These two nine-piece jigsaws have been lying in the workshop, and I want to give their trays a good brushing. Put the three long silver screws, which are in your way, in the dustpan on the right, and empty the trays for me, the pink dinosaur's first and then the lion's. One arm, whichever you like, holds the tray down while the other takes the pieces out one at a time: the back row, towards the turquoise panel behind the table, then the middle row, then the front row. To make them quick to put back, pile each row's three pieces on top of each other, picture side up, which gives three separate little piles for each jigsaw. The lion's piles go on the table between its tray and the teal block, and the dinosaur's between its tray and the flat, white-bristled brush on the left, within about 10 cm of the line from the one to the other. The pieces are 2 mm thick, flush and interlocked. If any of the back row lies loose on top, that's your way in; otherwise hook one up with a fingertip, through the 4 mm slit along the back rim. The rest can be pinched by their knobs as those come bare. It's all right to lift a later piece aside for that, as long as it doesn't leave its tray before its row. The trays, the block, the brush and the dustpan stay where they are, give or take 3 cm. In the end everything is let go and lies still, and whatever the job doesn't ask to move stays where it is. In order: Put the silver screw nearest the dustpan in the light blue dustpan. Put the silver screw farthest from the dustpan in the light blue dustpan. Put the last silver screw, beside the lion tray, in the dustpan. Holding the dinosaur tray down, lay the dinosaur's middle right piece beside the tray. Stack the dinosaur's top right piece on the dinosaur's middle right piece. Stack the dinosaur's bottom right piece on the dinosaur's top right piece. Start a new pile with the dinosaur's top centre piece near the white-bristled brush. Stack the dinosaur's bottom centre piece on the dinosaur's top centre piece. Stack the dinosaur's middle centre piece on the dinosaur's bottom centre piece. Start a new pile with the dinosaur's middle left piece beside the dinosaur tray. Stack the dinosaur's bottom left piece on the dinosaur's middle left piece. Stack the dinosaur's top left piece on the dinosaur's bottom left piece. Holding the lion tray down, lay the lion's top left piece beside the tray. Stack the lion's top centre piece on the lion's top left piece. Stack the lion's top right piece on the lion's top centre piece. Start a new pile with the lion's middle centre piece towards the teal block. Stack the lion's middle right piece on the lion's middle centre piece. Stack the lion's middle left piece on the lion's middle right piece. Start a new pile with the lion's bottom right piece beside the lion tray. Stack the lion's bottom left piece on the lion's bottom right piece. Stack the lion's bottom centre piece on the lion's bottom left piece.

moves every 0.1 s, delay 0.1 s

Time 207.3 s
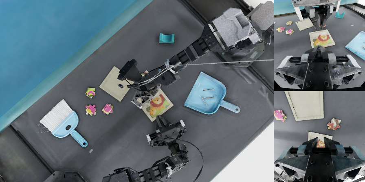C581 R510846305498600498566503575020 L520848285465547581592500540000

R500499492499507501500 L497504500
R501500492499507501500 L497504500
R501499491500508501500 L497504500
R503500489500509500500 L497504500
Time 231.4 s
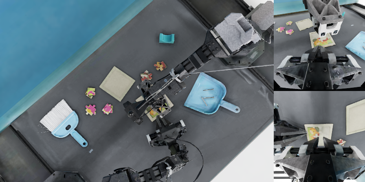C581 R515847298499600499439500579016 L520848285465546581592500540000

R496496489 L497504500
R497496492 L498504499
R497495494 L497504500
R496495495 L498503500
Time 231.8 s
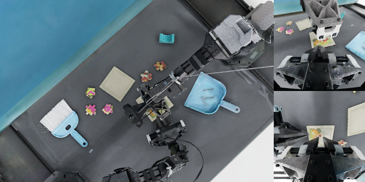C581 R515847296499600499439500579016 L520848285465546581592500540000

R496494495 L497504500
R497495495 L497504500
R497496495 L498504500
R499497497 L498504500
R499498498 L497505500
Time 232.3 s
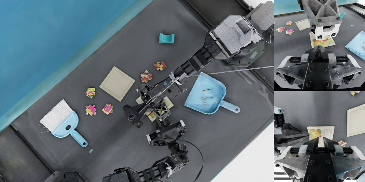C581 R514847295498600498439500579016 L520848285465546581592500540000

L497503500
L497504500
L497503500
L497504500
L497504500
L497503500
L497503500
L498504500
R501504501500500499500 L497504500
R502507503501500498500 L497504500
R502508503 L497504500
R503511503502500497500 L497504500
R504512504502500497500 L498503500
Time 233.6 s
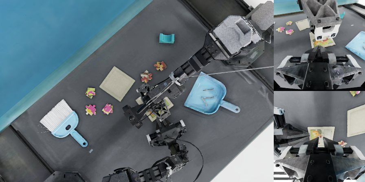C581 R515847295499600499439500579016 L520848285465546581592500540000

R503514504502500497500 L497504500
R503512504 L497504500
R502509503 L497504500
R502507503 L498504500
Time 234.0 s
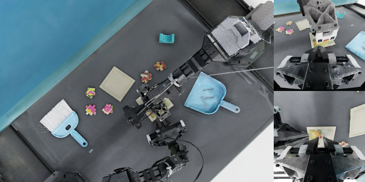C581 R515850295500600500439500579016 L520848285465546581592500540000

R503506504 L497504500
R503506503 L498504500
R503506503 L497504500
R503506503 L498503500
R502505503 L497504500
R502503502 L497504500
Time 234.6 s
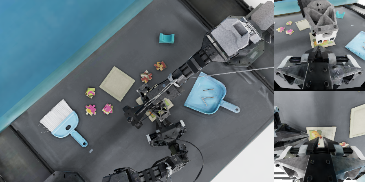C581 R515850295500600500439500579016 L520848285465546581592500540000

R501502502 L497504500
R502502502 L497504500
R502502501 L498503500
R502502502 L497504501
R502502501 L498504500
R502502501 L498504500
R501501501 L498503500
R501501501 L497503500
R502502501 L497504500
R502502501 L498504499
R502502502 L497504500
R502502502501500499484 L497504500
R502502501501500499484 L498504500
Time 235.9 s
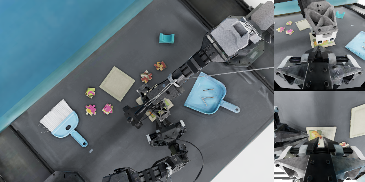C581 R515850296500600500439500579007 L520848285465546581592500540000

R502502501500500499494 L498504500
R502502501500500499494 L498504500
R501502501500500499494 L497504500
R502499500 L497504500
R501498498 L498504500
R500496498499500501494 L497504500
R499494498 L497504500
R498491498498500502494 L498504499
R497488497498500502494 L498504500
R496486497498500503494 L497504500
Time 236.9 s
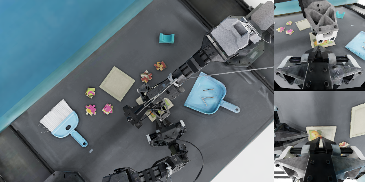C581 R516850296501600500439501579007 L520848285465546581592500540000

R495482496497500504494 L497505500
R494483495497500504494 L497504500
R495486495497500503494 L497504500
R494488496498500503494 L498504500
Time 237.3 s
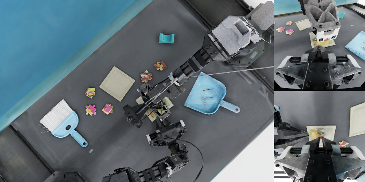C581 R516849296501600499439501579007 L520848285465546581592500540000

R494488496498500503494 L498504500
R494488496498500503494 L497503500
R494488496498500503494 L497504500
R495490496498500503494 L498504500
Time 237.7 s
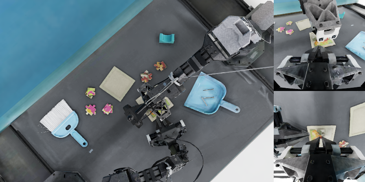C581 R516848295500600498439501579007 L520848285465546581592500540000

R496493497 L497504500
R496496498 L498504500
R497497498 L497504500
R497498498 L497504500
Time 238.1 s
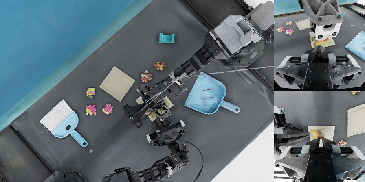C581 R515846295499600497439501579007 L520848285465546581592500540000

L497504500
L497504500
L498504500
L497504500
R504499513500506500494 L498504500
R509499525500513500494 L497504500
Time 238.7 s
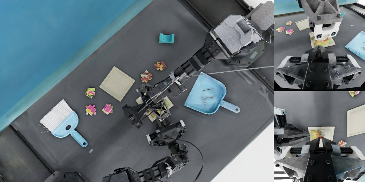C581 R514845295497600497440501580007 L520848285465546581592500540000

R514501538501519499494 L497504500
R515503545501521498494 L497504500
R512504533501515498494 L498504500
R514505533501515498494 L497504500
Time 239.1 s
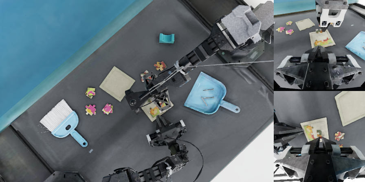C581 R517844306496600496459502591007 L520848285465546581592500540000

R517506537501518497494 L497503500
R514505531501514497494 L497503500
R514506534501515497494 L497504500
R517506537501518497494 L497504500
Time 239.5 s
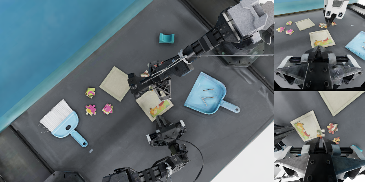C581 R520843315496600497474502597007 L520848285465546581592500540000

R514506530501515498494 L498503500
R515506533501515497494 L497504500
R518506537501517497494 L498504500
R516506531501514497494 L498503500
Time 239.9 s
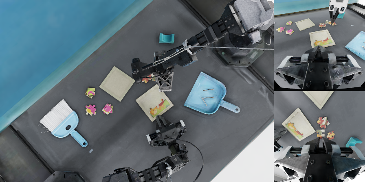C581 R524843326495600497494502600007 L520848285465546581592500540000

R516513526501515497494 L497504500
R519520523501517496494 L498504500
R518520518501512495494 L497504500
R513517512501506495494 L497504500
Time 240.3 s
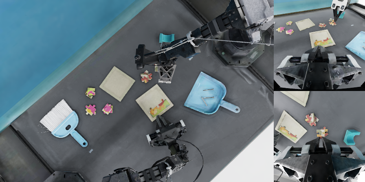C581 R526845333495600498511503599007 L520848285465546581592500540000

R511515506502502495494 L497504500
R512515506502502494494 L497504500
R512516506502501494494 L497504500
R513516505502501494494 L497504500
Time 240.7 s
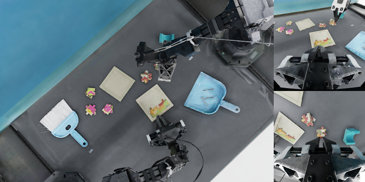C581 R527846334496600498512503599007 L520848285465546581592500540000

R512514505502501494514 L497504500
R512512505502501495510 L497504500
R511512505502501495506 L497504500
R510511504502501495500 L498503500
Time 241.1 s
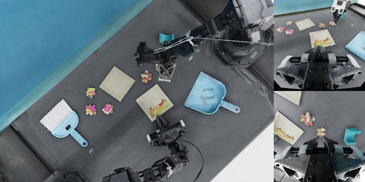C581 R527847334497600498512502599017 L520848285465546581592500540000

R511512504502501495500 L497504500
R508509503501500496500 L497504500
R502498501500500500500 L497504500
R497489500499500504500 L498504500
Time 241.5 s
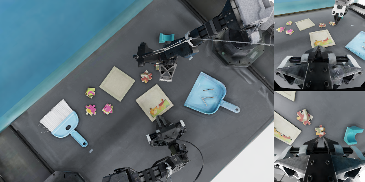C581 R529849335500600500513500599016 L520848285465546581592500540000

R493487487498507504500 L497504500
R492488476498514503500 L497503500
R491491467499518502500 L498504500
R490493462499518501500 L498504500
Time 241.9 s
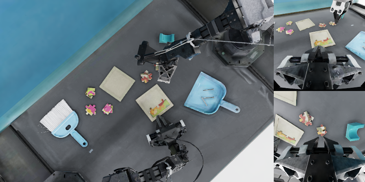C581 R528846330498600499529502596016 L520848285465546581592500540000

R490496461498518500500 L498504500
R489496461498518501500 L497504500
R490498461498519501500 L497504500
R490497461499519501500 L497504500
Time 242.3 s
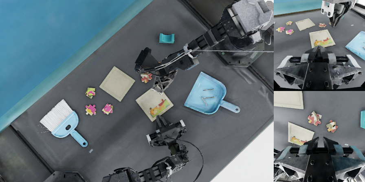C581 R526846318498600498553503585016 L520848285465546581592500540000

R492497473499511501500 L498503500
R493497476499509501500 L497504500
R492497476499511501500 L497504500
R492498476499511501500 L498504500
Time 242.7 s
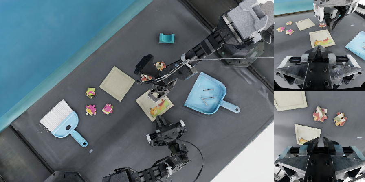C581 R524847310499600498567502574016 L520848285465546581592500540000

R494497480499506502500 L498504500
R494496483499505501500 L497504500
R494496484499505501500 L498503500
R495496485499505501500 L498503500
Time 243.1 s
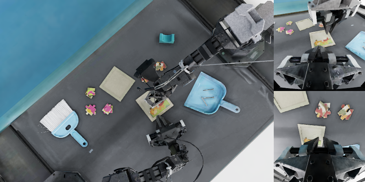C581 R523847305499600498574502568016 L520848285465546581592500540000

R495496485498504502500 L497504500
R495496486499504501500 L497504500
R495496486499504501500 L497504501
R495496486499504502500 L497504500
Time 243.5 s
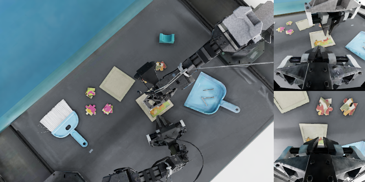C581 R523847302499600498578502563016 L520848285465546581592500540000

R496496489 L497504500
R496496492 L497504500
R496495494 L497504500
R496495494 L498504500
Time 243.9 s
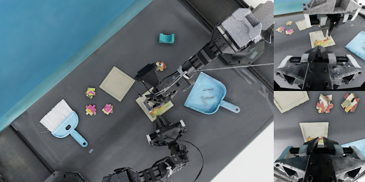C581 R523847301498600498579502561016 L520848285465546581592500540000

R496496495 L497504500
R496495494 L498504500
R498497496 L497504500
R499497497 L498504500
R499498498 L497504500
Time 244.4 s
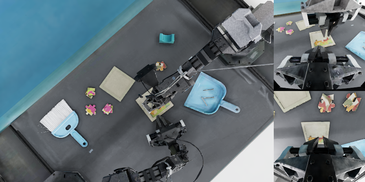C581 R522847300497600498579503561016 L520848285465546581592500540000

L497504500
R499498499 L497504500
L497504500
L498503500
R501501502501499499500 L497503500
R502503505502500498500 L498503500
R503505505502499498500 L497504500
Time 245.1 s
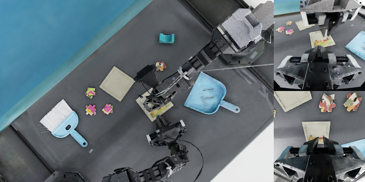C581 R522846300498600498579503562016 L520848285465546581592500540000

R503508505502499498500 L497504500
R503510505502500498500 L497504500
R504512505502500497500 L498503500
R504512505502500497500 L497504500
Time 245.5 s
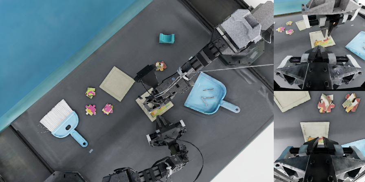C581 R523848300499600500579501562016 L520848285465546581592500540000

R504511504502500497500 L497504500
R503508503 L498504500
R502505502 L497504500
R501504502 L498504500
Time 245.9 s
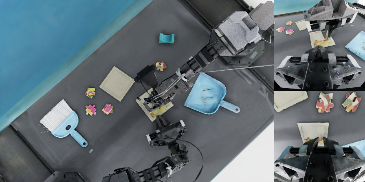C581 R523850301501600501579499562016 L520848285465546581592500540000

R501504502 L497504500
R501503502 L498503500
R501503503 L497504500
R501502502 L497503500
R501502501 L498504500
R502501501 L498504500
L498504499
R501502501 L497504500
R501501501 L497504500
R501502501 L497504500
L497504500
L497504500
L497504500
L497504500
R500501501500500500484 L497504500
R501501501500500500484 L498504500
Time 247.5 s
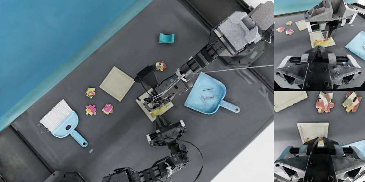C581 R523850301501600501579499562007 L520848285465546581592500540000

R502501501501500499495 L498504500
R502501502501500499494 L497504500
R502501502501500499494 L497504500
R502500502 L498503500
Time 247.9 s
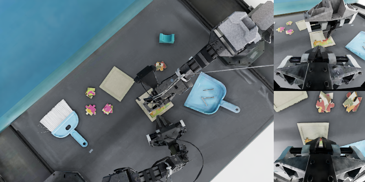C581 R523850301501600501578499562007 L520848285465546581592500540000

R501498502 L497503500
R500496501500500501494 L497504500
R499494500 L497504500
R498492499499500502494 L497504500
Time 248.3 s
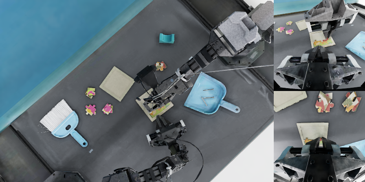C581 R523850301502600502578498562007 L520848285465546581592500540000

R497489499 L498503500
R496486498498500503494 L498504500
R495482497497500504494 L498504500
R495484497497500504494 L497504500
R496487498498500503494 L497504500
R496490498498501503494 L497504500
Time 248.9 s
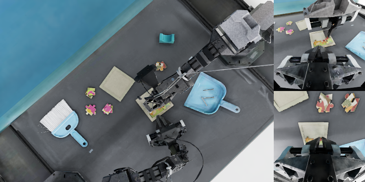C581 R523848301500600501578499562007 L520848285465546581592500540000

R496491498498501503494 L497504500
R497490498 L498504500
R496490498 L497504500
R497493499 L497504500
R498496499 L497504500
